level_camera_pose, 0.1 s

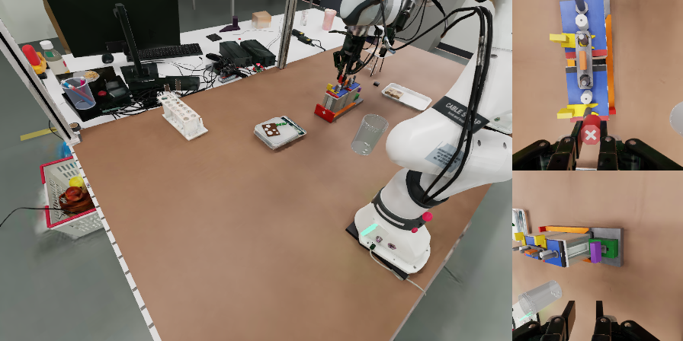R 653 442 1199, -32 78 -54, 61 61 51, 27. L 404 469 970, 3 100 1, 67 -1 -74, 22. Camera 672, 6 75 66, 100 -8 0
R663611550468578446561561551027 L601617493503600501567499426022

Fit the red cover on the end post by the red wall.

L600619493500600501569500428000
